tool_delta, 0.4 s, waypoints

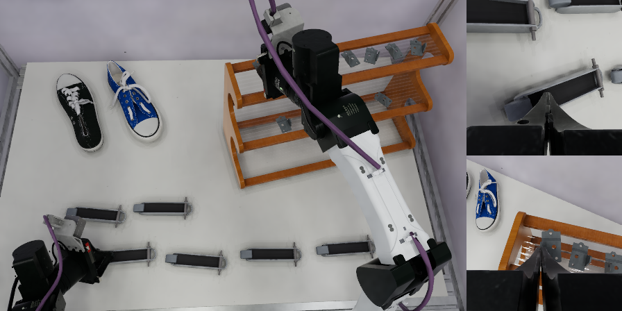R 78 647 484, -44 40 81, 88 0 47, 2. L -256 970 185, 43 57 70, 88 -43 -19, 0. Camera 1003, 3 91 42, 100 -4 0

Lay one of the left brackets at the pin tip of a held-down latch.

R515500494500497500498 L491497500502497498500
